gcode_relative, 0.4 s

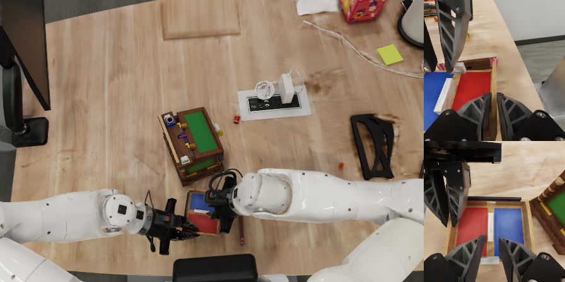R 269 -7 123, 9 49 -87, 98 -19 0, 17. L 215 47 95, -14 -76 -63, -98 18 0, 6. Camera 16 -1 1169, 40 -2 -91, -7 -100 -1

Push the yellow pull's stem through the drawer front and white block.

T1 G91 G1 X-0.3 Y0.2 Z0.1 A0.0 B0.1 C0.1 S16.8
T2 G91 G1 X-1.8 Y-11.7 Z-6.3 A0.2 B-0.2 C2.6 S0.0
